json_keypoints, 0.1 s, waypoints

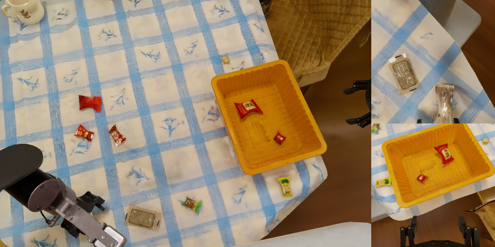R 346 -406 142, 22 60 -77, 94 -35 0, 70. L 271 233 62, -14 -12 -98, -65 76 1, 56. Camera 119 53 861, 37 -10 -92, -27 -96 0
{"right": {"points": [319.3, -477.9, 233.8, 304.1, -390.0, 141.8, 388.3, -421.6, 141.6]}, "left": {"points": [288.8, 247.0, 180.4, 246.7, 261.8, 62.7, 296.3, 204.1, 62.3]}}

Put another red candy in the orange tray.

{"right": {"points": [320.3, -478.5, 234.2, 304.8, -390.4, 142.3, 389.3, -422.0, 142.0]}, "left": {"points": [354.3, 246.5, 198.9, 315.3, 256.7, 81.0, 362.4, 208.2, 80.5]}}
